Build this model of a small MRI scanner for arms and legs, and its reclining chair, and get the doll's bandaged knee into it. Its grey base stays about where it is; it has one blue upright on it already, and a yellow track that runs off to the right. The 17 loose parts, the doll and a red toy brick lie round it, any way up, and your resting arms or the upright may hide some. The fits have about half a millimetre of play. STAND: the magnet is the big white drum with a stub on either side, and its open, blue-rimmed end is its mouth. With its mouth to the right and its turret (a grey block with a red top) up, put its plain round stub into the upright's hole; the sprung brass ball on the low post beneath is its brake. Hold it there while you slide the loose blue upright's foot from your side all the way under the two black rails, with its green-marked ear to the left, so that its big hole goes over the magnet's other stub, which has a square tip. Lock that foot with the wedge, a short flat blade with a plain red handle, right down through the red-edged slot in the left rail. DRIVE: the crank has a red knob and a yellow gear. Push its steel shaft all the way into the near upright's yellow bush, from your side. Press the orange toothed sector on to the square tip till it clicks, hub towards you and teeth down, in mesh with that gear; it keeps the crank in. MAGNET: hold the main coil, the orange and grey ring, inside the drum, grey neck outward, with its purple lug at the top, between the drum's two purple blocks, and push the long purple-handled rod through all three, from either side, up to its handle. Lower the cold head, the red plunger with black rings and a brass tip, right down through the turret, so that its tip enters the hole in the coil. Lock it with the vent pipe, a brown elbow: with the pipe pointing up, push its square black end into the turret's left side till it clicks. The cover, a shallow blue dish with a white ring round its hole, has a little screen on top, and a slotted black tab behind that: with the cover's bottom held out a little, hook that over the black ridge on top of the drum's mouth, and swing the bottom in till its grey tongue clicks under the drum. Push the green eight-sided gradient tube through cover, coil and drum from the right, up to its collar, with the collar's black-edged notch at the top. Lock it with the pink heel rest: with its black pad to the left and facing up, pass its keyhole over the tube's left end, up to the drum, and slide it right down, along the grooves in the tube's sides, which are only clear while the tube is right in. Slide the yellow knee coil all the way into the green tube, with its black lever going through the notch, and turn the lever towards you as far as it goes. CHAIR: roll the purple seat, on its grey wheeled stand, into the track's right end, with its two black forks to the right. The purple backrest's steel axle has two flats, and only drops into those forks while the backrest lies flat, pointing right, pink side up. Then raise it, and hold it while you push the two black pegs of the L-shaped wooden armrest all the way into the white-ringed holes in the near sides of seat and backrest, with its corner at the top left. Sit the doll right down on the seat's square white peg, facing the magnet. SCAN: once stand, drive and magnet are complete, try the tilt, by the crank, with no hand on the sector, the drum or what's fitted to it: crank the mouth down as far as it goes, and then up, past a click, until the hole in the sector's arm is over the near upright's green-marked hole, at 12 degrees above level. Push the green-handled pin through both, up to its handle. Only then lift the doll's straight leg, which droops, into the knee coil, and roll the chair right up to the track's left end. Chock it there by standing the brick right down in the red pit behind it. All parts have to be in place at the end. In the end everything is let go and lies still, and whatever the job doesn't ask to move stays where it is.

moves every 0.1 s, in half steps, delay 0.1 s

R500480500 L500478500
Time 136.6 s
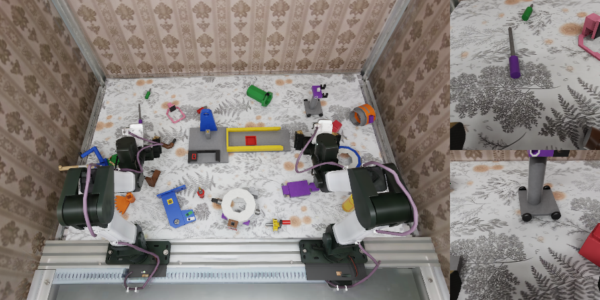C561 R574718388511538592599495490093 L416722388491544589600507507094

R500460500 L500456500
R496422500 L499416502
R492386507504498500500 L500376509
R486364511502496501500 L500352513504500500500
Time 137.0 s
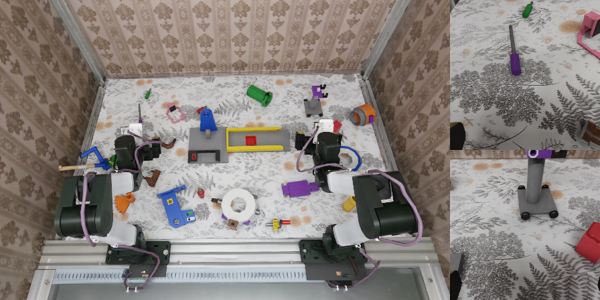C561 R574711387511538592599495490093 L416714387491545589600507507094

R480368504496494500500 L500356509496500498500
R472380498486490498500 L503366504488500497500
R466388493481488498500 L505374498482500496500
R455392492478484496500 L506376496478500494500
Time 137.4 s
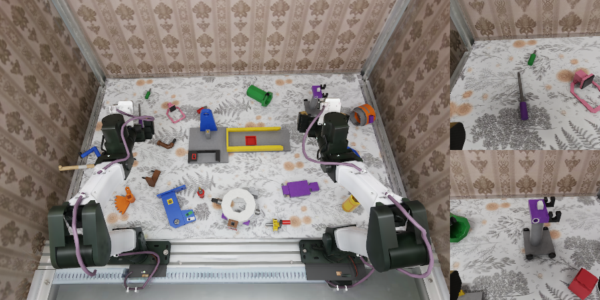C561 R571690390509536593600496492093 L416691391491542590600507507094

R446392488476482495500 L504376497477500493500
R434398486471478495500 L503386499473498492500
R426406489469474494500 L505406504469498490500
R418436492462470491500 L506444510463500489500
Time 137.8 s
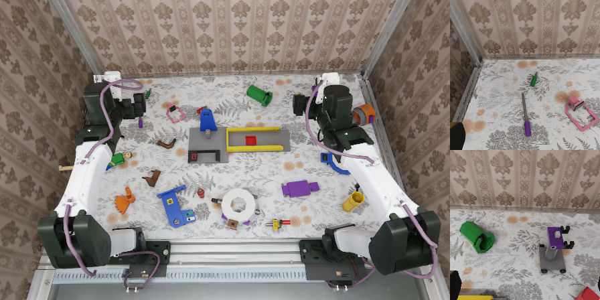C561 R562668392500541591600495501093 L415666394491545589600506508094

R413460492458468491500 L506464510459500489500
R412480489459468489500 L508476511461500488500
R416486487462470491500 L509480509464500487500
R435496483469476492500 L511494501470500488500
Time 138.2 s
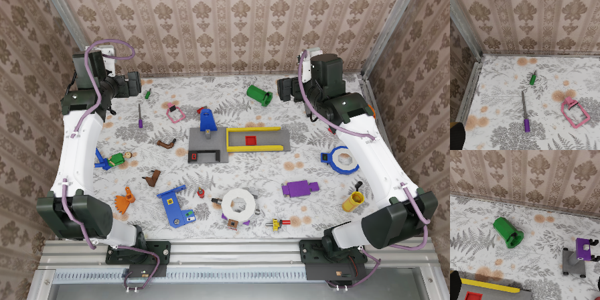C561 R547657394488554584598494518093 L415655400491558581600504508094

R437498483470476493500 L508500502470500488500
R440496487472476493500 L506504501473500487500
R443494490476476495500 L506500505477500489500
R448500489478478494500 L509506500480500491500
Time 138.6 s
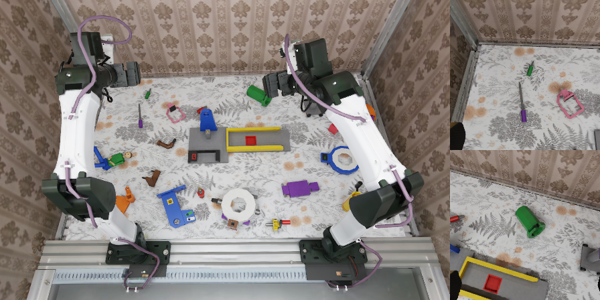C561 R536655395480564574595495530093 L415653403493567574600501508094

R457504484480482495500 L508506497482500491500
R460504486484484497500 L508504497486500491500
R467502486486486496500 L509502500489502490500
R477502489488488497500 L508504497491502491500
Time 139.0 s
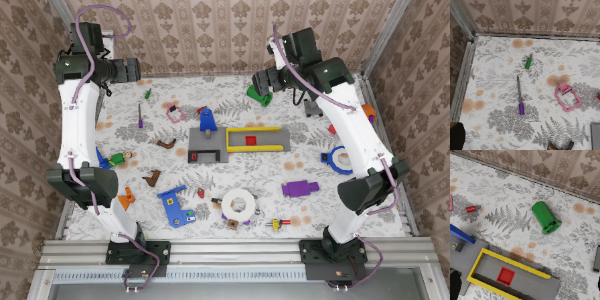C561 R529655395475569567592497538093 L415653404494572569600500508094

R478500490490490498500 L508502497494502493500
R478502490490490498500 L504502495496500494500
R477500492492490498500 L504498497
R475502492492488498500 L504498500
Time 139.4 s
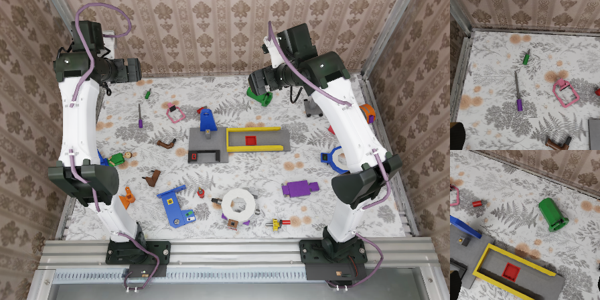C561 R527655395473572564591498541093 L416654404495574567600499508094

R479502492493490497500 L504496500
R486502493495492497500 L502498501
R491502491495494497500 L502500501
R494500490
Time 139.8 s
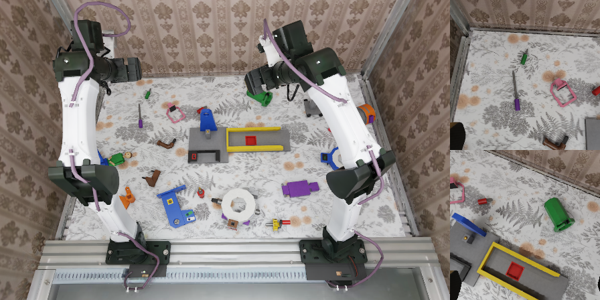C561 R524655395472574561590498544093 L417654404497574567600498508094

R494498493
R494500495
R494500495
R495502496
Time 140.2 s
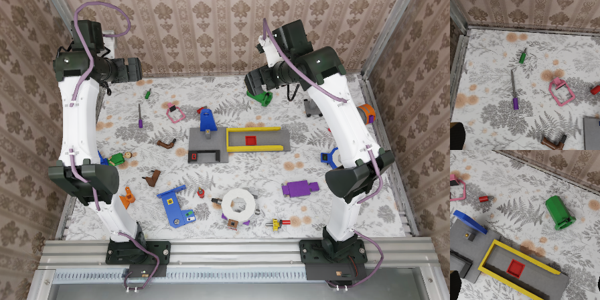C561 R524655394471575560589498545093 L417654404497575566600497508094

hold
hold
hold
hold
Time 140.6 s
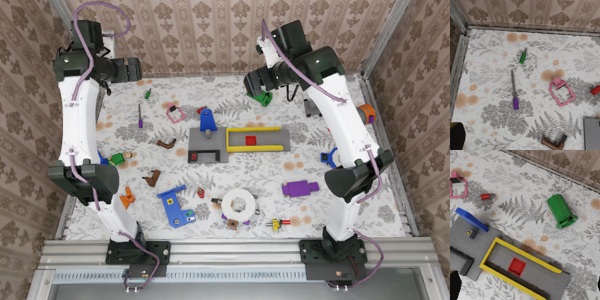C561 R523655394471575559589498546093 L416654404497575566600497508094

R496494476500496500500 L493492477499498502500
R490488451500492500500 L487486452497496501500
R490484424498488499500 L482482425496494500500
R495476403498486499500 L483476401496494500500
R504464398502488501500 L488470390497494501500
R510468394502488501500 L491472387500494500500
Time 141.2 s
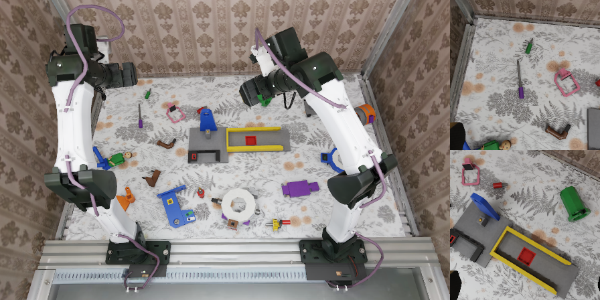C561 R520655385468577555585498552093 L413653396495577564599497512094

R514478396500488500500 L492484390497494501500
R516488397496488498500 L491494389494492499500
R515492427496492498500 L494498420496494500500
R517498426496492498500 L497502419496494500500
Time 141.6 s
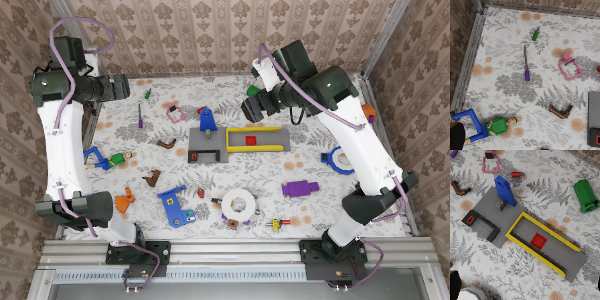C561 R519651370464577553581498558093 L412649382493577564599497515094

R521504419497490496500 L497508412494494499500
R525506401495488496500 L495512398494494499500
R523496423498490499500 L497504417496494500500
R529496425500492500500 L503506415496496500500
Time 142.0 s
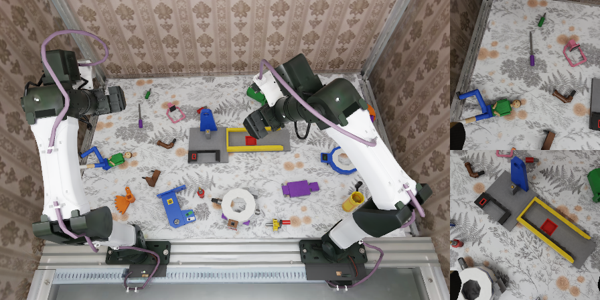C561 R520652358461578548577498564093 L410650370491578562598497518094

R531508422497490496500 L504514413496496500500
R531518406495486496500 L501526401492494498500
R529510430497490496500 L503518419494494499500
R534512432499492497500 L506516421496496500500
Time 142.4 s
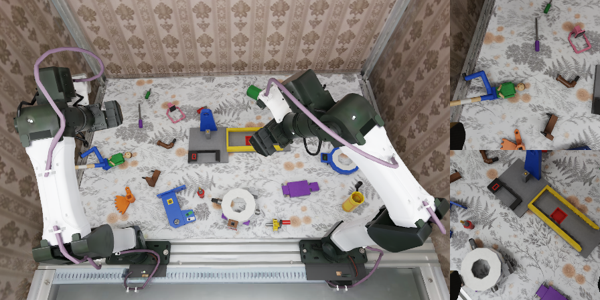C561 R523652347459579545572499569093 L410651359489579560598497522094

R533516436499492497500 L508524426494496499500
R533524431495490496500 L506532423492494498500
R533518440497492496500 L503526428494494499500
R528512460 L503520446
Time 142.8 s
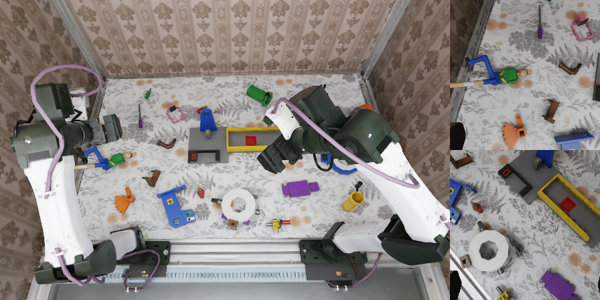C561 R526653337457580542568499573093 L411652350488580559597497524094

R525516465 L504520455
R524518469499498497500 L504522460
R524520469499498497500 L504524460496498500500
R524514472499498497500 L507520461
